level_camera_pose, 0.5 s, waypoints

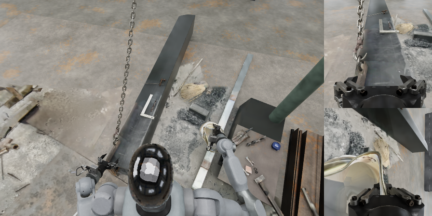R 390 1192 663, 3 57 82, 12 -82 56, 11. L -343 1225 432, 26 57 78, 95 -1 -31, 97. Camera 1382, 0 82 57, 100 0 0
R597798416503557582512418556011 L414806358526557578595499469097

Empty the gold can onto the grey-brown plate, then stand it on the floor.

R581808416494568573505427568000
